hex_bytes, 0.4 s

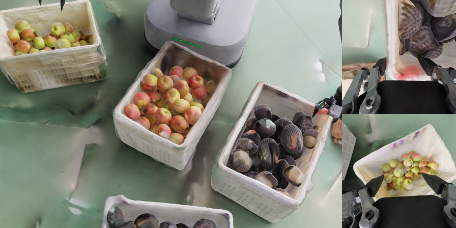R -521 1092 1197, -16 92 -35, -97 -9 22, 101. L 720 1240 702, -14 98 -15, -89 -6 46, 77. Camera 1496, 3 86 50, 100 -4 0

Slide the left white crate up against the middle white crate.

80080080080080080000581D8588157DC7FC7FA47C
